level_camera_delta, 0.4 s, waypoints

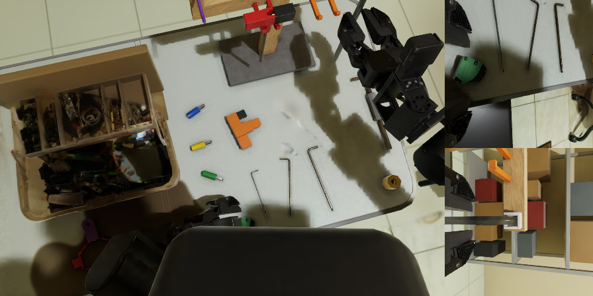R 283 618 432, -21 17 96, 98 -1 21, 26. L 47 793 2, 64 76 11, 17 0 -99, 68. Camera 780, 0 97 23, 100 0 0

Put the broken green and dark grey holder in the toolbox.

R500500499501500500500 L504504501500500500460
